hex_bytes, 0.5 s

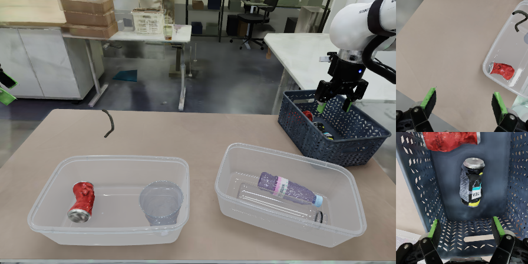R 450 391 645, 2 100 -1, 99 -2 11, 81. L -407 275 476, 47 87 18, 49 -8 -87, 83. Camera 545, 3 61 79, 100 -4 0

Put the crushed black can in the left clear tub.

9448C080381B8289780C5800800800800800800013
